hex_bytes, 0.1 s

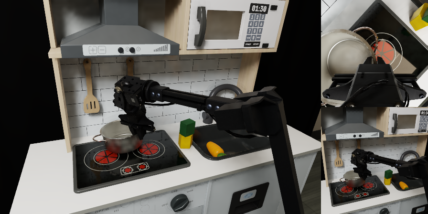R -44 297 501, 18 93 32, 91 -3 -42, 9. Camera 419, 2 40 92, 100 -4 0

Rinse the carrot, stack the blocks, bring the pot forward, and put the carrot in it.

80980680A800800800FFF
